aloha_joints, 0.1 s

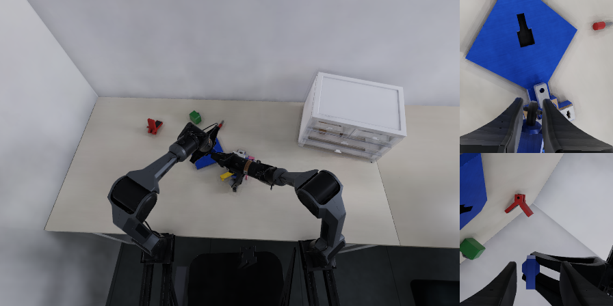R joints 33 111 -50 -31 -48 -109, 322 88 159, 44 87 -23, -44 43 79, 34. L joints -33 99 -72 9 49 -89, 358 124 162, 35 -5 -94, 76 -56 32, 14. Camera -93 13 992, 46 2 -89, 3 -100 -1
[-0.584, 1.721, -1.257, 0.166, 0.859, -1.558, 0.15, 0.584, 1.945, -0.875, -0.535, -0.839, -1.906, 0.35]

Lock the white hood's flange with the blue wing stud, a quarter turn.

[-0.584, 1.721, -1.257, 0.166, 0.859, -1.558, 0.00, 0.595, 1.982, -0.924, -0.527, -0.810, -1.900, 0.34]
